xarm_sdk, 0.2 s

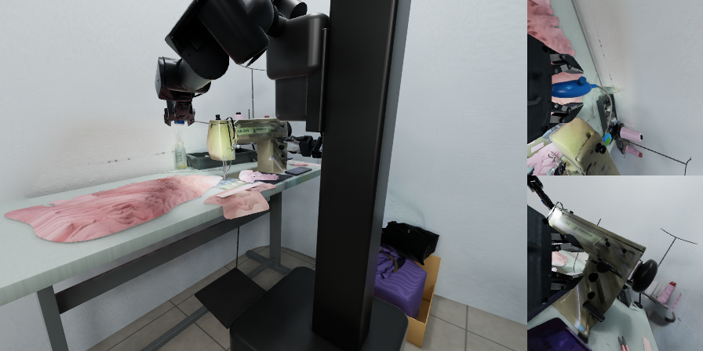R 141 -171 147, 99 12 1, 7 -51 -85, 43. L 323 279 260, 79 -43 -44, -47 -88 0, 60. Camera -513 804 298, 61 -75 -25, -77 -64 0
right.set_servo_cartesian([140.8, -170.7, 146.6, -89.3, -31.3, -83.2])
right.set_gripper_position(346)
left.set_servo_cartesian([323.4, 278.7, 259.8, 179.8, -64.1, -28.1])
left.set_gripper_position(478)

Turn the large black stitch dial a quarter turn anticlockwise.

right.set_servo_cartesian([144.4, -208.5, 163.4, -89.7, -21.3, -91.8])
right.set_gripper_position(354)
left.set_servo_cartesian([323.4, 278.8, 259.7, 179.7, -64.2, -28.0])
left.set_gripper_position(476)
